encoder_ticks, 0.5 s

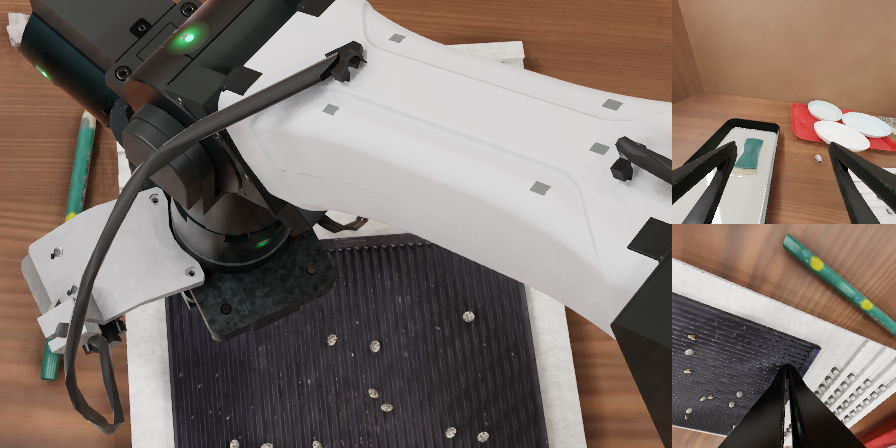R joints 51 109 72 -52 -2 -67, 212 18 39, -2 3 -100, 89 47 0, 5. L joints 5 2 1 -5 3 -5, 243 265 178, 100 5 -9, 6 -99 11, 95. Camera 4 8 730, 33 -7 -94, 1 -100 7
2627,3293,2871,1452,2027,1281,5,2102,2067,2064,1993,2078,1986,95

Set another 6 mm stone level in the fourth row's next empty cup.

2420,3228,2814,1515,1796,1225,2,2102,2067,2064,1993,2078,1986,95
